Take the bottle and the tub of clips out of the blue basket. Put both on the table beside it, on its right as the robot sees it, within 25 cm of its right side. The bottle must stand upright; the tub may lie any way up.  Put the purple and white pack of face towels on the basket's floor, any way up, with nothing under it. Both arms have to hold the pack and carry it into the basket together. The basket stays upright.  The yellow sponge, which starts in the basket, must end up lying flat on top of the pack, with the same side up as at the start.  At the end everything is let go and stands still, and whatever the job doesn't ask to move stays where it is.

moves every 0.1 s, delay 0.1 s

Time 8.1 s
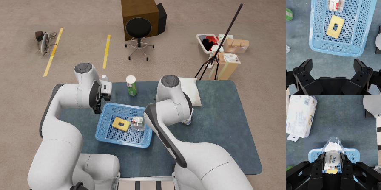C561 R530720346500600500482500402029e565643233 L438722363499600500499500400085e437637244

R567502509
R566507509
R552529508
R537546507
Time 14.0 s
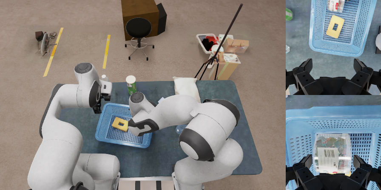C561 R490777359500600500481500402085e549633300 L438722363499600500499500400085e437637244

R499511501
R499505500500500500460
R500501501500500500460
R500499501500500500460
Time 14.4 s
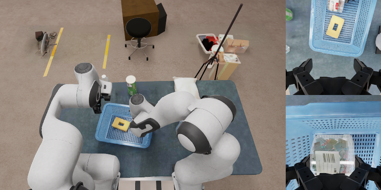C561 R489780359500600500481500402073e548634304 L438722363499600500499500400085e437637244

R500500500500500499460
R500501499499500499460
R500500500500500500460
R500500500500500500460
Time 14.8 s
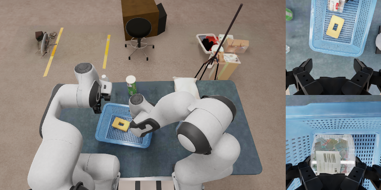C561 R490780359500600500481500402072e548634304 L438722363499600500499500400085e437637244

hold
hold
hold
R500489500
R500479500
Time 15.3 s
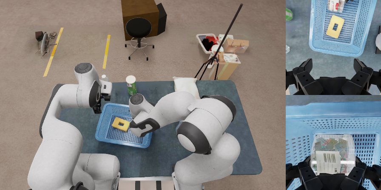C561 R490779359500600500481500402072e549633300 L438722363499600500499500400085e437637244

R500457500
R501445499
R515439497 L509501499500505500500
R528443495 L519502498500510500500
